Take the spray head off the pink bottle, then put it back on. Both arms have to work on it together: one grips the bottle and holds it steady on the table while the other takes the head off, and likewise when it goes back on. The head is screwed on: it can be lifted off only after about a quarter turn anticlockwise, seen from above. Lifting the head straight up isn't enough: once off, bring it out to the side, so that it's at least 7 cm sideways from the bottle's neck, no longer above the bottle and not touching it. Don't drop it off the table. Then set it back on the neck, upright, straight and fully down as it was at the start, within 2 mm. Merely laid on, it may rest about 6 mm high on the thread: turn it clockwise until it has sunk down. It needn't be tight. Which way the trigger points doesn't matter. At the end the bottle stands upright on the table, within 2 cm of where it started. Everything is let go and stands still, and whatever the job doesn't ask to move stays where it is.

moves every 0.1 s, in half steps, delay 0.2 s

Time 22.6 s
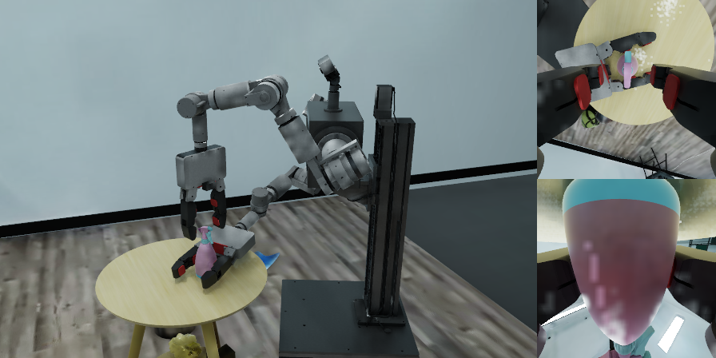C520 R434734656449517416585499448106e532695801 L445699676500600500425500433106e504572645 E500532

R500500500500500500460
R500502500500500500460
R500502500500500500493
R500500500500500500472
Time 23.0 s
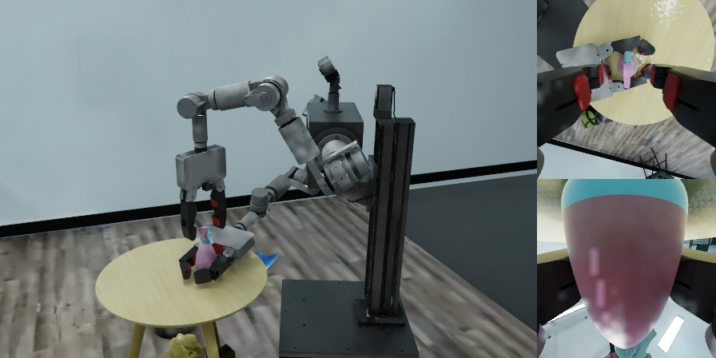C520 R433734656449517416585500448021e531695801 L445700676500600500425500433106e505572645 E500532

hold
hold
hold
hold
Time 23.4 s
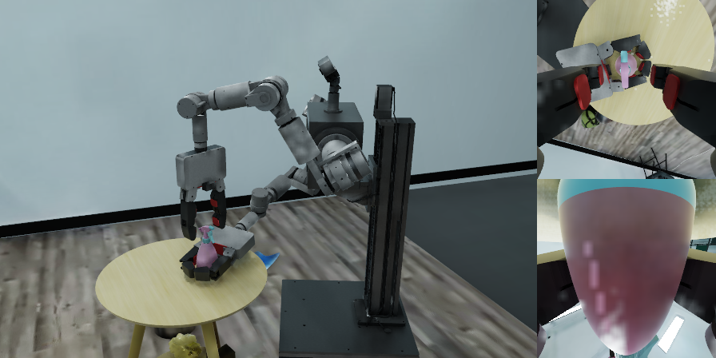C520 R434734655449517416585500448001e531695801 L445700676500600500425500433106e505572645 E500532

hold
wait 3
L504508500500498500500
L508514500500496500500
L504512500500496500460
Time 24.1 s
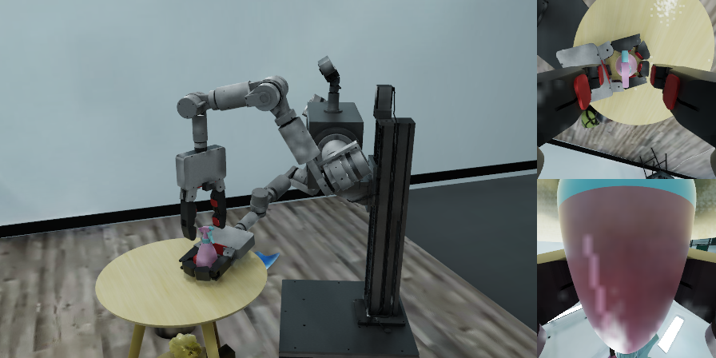C520 R433734656449517416585500448000e531695801 L446700676500600500425500433106e505572645 E500532

L500506500500498500460
L500510500500500500460
L500516500500500500460
R500504500 L500518500500500500487
